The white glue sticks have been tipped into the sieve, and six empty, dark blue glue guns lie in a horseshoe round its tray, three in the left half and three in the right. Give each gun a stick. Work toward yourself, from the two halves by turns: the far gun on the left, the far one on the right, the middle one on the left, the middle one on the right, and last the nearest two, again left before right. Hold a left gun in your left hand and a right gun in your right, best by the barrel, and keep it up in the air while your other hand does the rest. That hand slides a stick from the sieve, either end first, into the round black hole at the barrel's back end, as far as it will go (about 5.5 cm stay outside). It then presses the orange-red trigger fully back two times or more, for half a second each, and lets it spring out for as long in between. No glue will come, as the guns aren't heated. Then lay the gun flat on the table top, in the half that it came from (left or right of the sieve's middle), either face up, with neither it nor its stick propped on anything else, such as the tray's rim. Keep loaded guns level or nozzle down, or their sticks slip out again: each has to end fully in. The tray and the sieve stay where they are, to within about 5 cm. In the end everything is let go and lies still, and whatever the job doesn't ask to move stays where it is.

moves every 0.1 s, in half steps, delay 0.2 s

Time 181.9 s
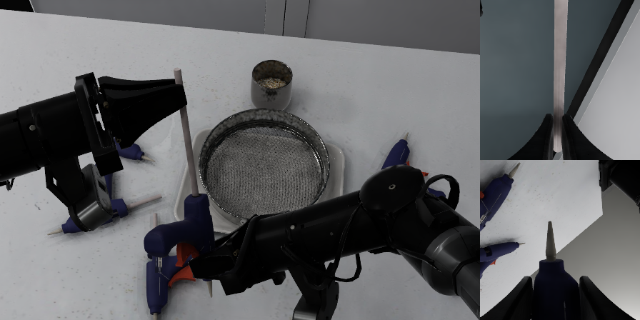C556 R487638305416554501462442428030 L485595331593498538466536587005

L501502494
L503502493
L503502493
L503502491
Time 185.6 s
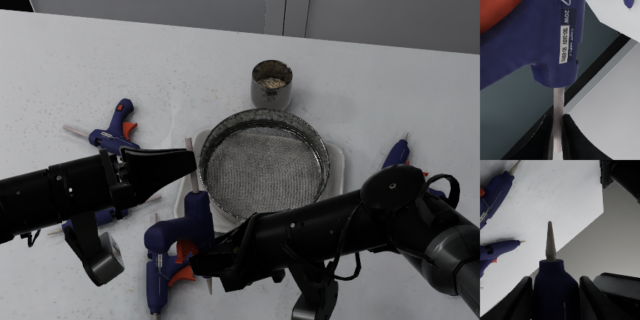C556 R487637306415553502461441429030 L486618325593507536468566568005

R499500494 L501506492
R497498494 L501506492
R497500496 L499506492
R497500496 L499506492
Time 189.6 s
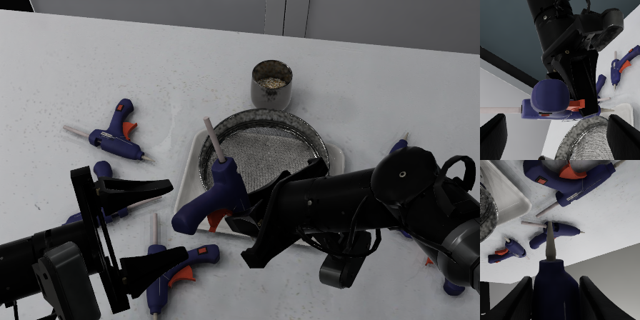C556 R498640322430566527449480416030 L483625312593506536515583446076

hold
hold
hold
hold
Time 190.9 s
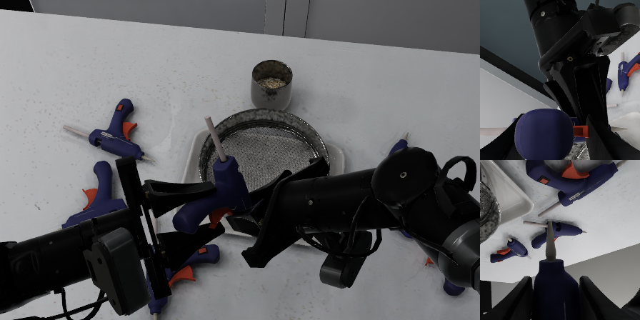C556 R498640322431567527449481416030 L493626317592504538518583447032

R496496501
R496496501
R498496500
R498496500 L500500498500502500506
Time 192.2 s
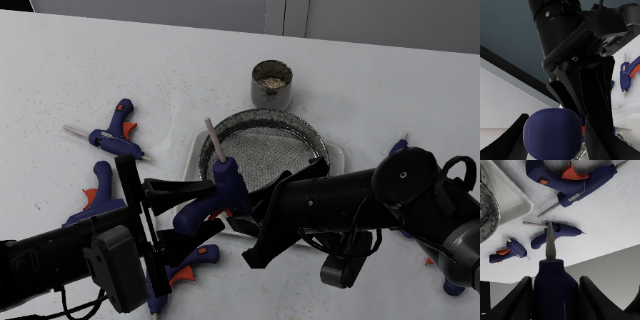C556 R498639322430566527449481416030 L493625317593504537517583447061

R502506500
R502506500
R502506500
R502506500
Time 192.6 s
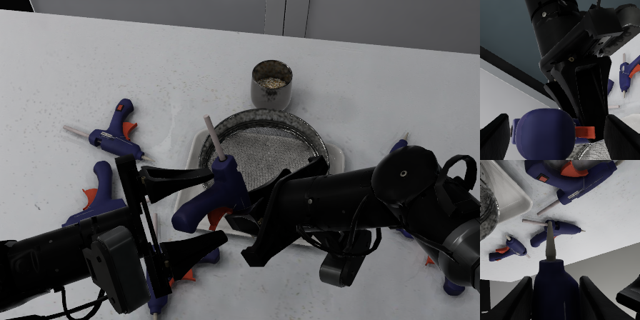C556 R498639322430566527449481416030 L493625316593504537517583447071

R502506500
R502506500
R502506500
R502504500
R502504500
R502504500
L500500500500498500460
L500500500500498500460
L500500500500500500467
L498498502500498498486
R498496502 L500500500500500500495
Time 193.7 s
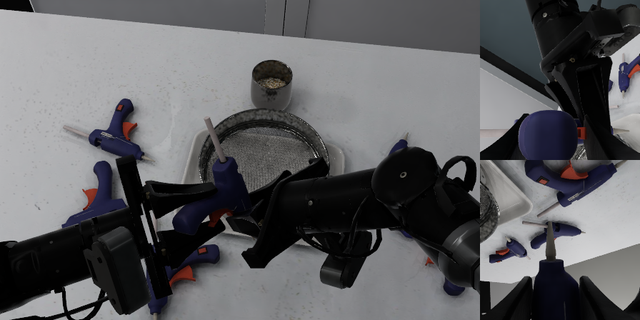C556 R498640321430567527449481416030 L493625316593505538518583447030

R498494502
R498494502
R498494502
R498494502 L500500500500500500506
R498496502
R498496502
R498496502
R498496500
R498496500
R498496500
R498496500
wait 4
L500500500500500500540
L500500500500500500540
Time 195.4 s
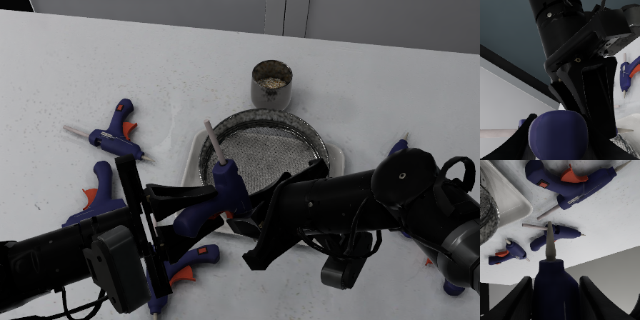C556 R498640321431567527449481416030 L493625317593504538518583447028

L500500500500500500535
R503506495 L500500500500500500515
R515516493506484485490 L474498492500500500505
R529526493510474472490 L448498482
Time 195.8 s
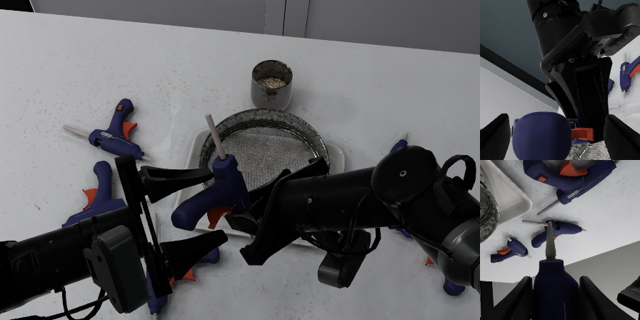C556 R498639322430566527448479417030 L493625317593504538518583447075

R553548489514456449490 L411498490496486501500
R573568486515444433490 L389500502492474503500
R582588480515434420490 L385504541478446504500
R584598478513430417490 L389516577464426504500
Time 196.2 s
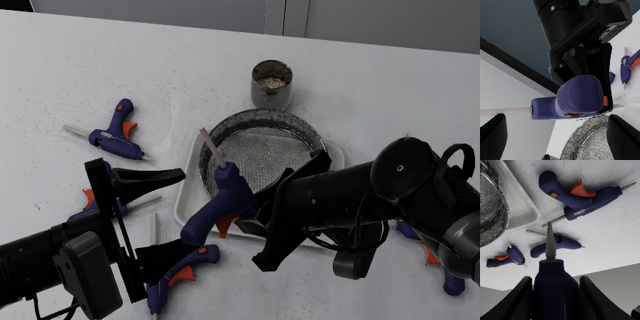C556 R504643321440577522461496408030 L481624316590504544522583448076

R579596475510424415490 L391532589451418508500
R577592475508422416490 L386542584445420511500
R580580479508420416490 L387538563446428519500
R585570484507420418490 L388530547447436525500
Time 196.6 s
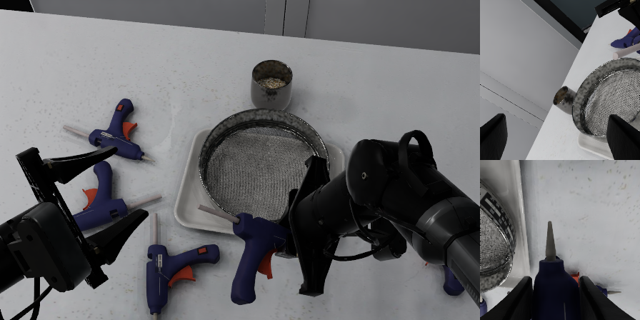C556 R516657318472595512501513401030 L464627327564521574539574445076

R585564490507420418490 L378520532448438529500
R586564494503420418490 L366514524446438531500
R564580495500440439490 L360508513439434522500
R542596497498460462490 L361504505432432515500
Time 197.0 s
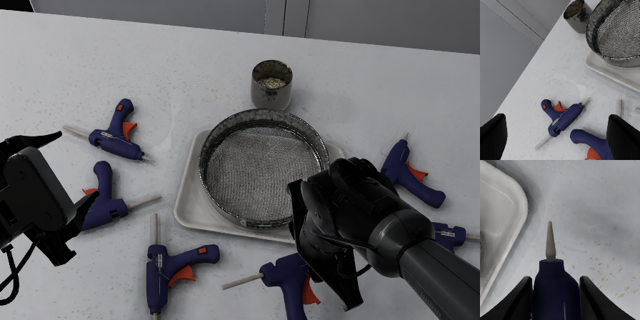C556 R529666316509599514547508412030 L446630334531551580550563441076

R524588498497480480490 L393504493431442501500
R515570495498490488490 L429508485431456489500
R511542494499494492523 L463510486447472484500
R511526494497494494523 L484504490461484484500
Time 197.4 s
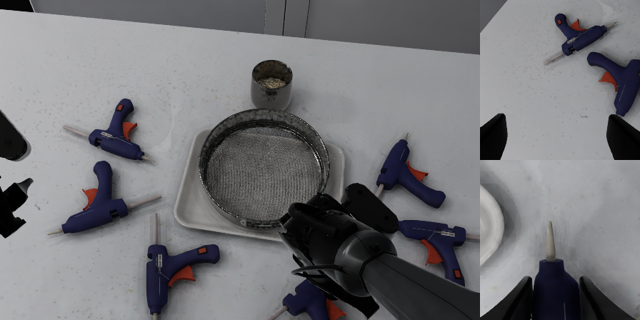C556 R533678317520596517560501420030 L428629336503578563568545442076

R513516494497496494519 L495502495478492489500
R513516492495496493500 L498502498489496494500
R514516489495496493500
R514516489495496493500
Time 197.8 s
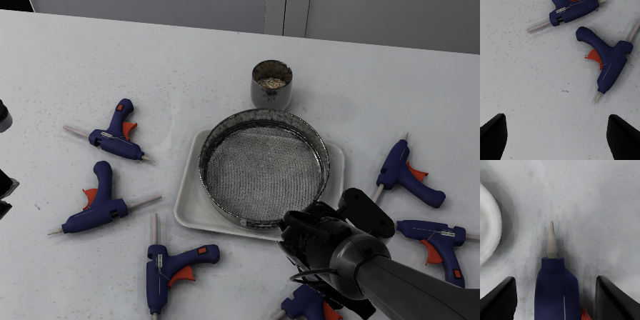C556 R533679317520596518560502420051 L426629335505586550575531441076

R513514492495496495500
R509510494
R504504497
hold
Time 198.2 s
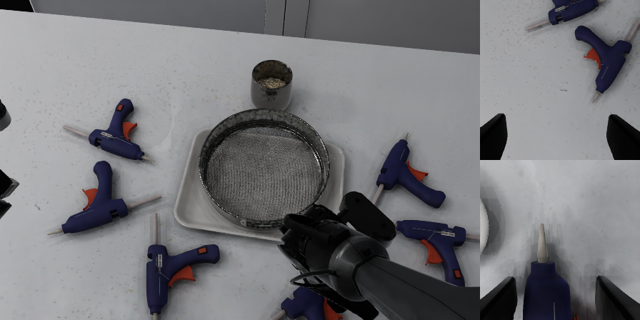C556 R534681316522596516561499421051 L426629335505587550575530441076

hold
hold
hold
R500470502
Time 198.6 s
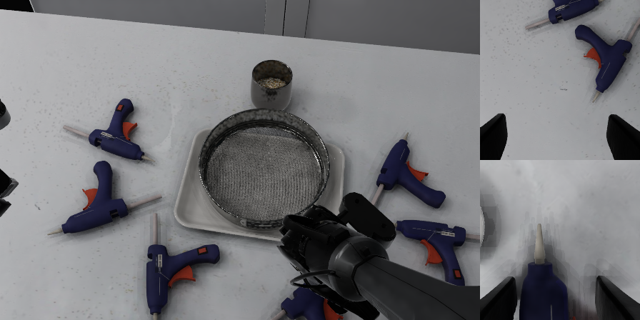C556 R534681316523596516562498421051 L426629335505587549575529441076

R500440502
R508394485
R515358469500504502500
R522356450
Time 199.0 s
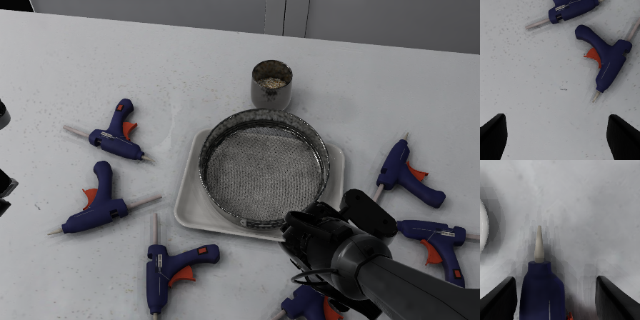C556 R535675316523596516563497422051 L426629335505587549575529441076

R526368439502502502500
R524402447
R520428460
R512462474
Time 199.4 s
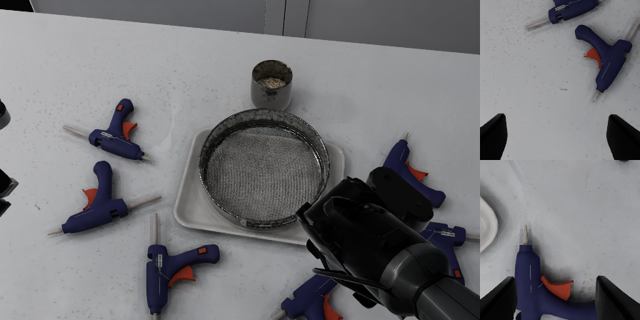C556 R538653309522596518563500422051 L426629335505587549575529441076

R505482483
R501490492
R499492494
R499492494
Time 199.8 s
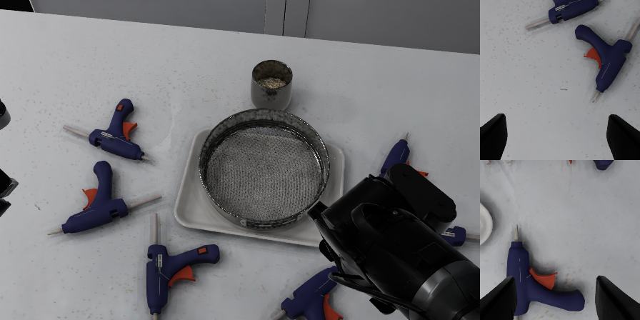C556 R540649306523596517563499422051 L426629335505587549575529441076

R499492494
R499492496
R500494498
hold
hold
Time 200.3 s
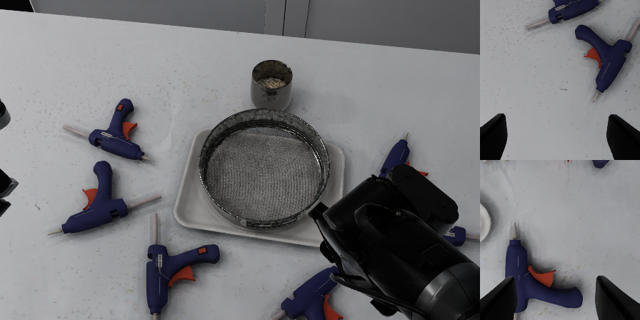C556 R540649305523596516562499422051 L426629335505587549575529441076

hold
hold
hold
hold
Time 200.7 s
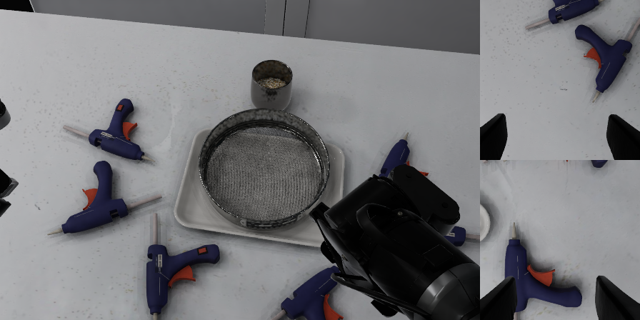C556 R540649305522596516562499422051 L426629335505587549575529441076

hold
hold
hold
hold
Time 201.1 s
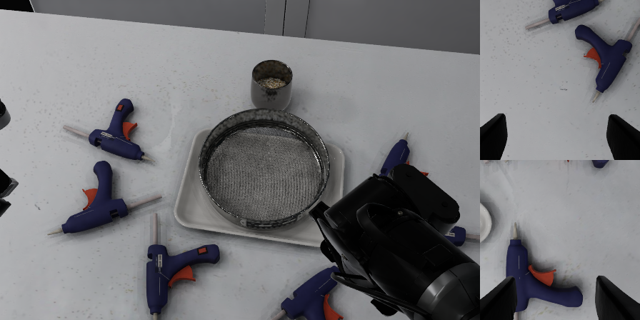C556 R540648305522596517562499422051 L426629335505587549575529441076

hold
hold
hold
hold
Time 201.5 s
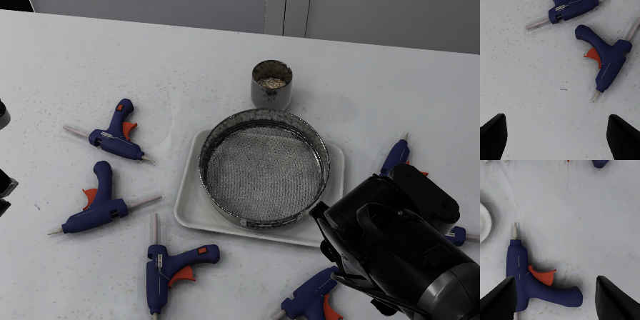C556 R540648305522596517562499422051 L426629335505587549575529441076

done
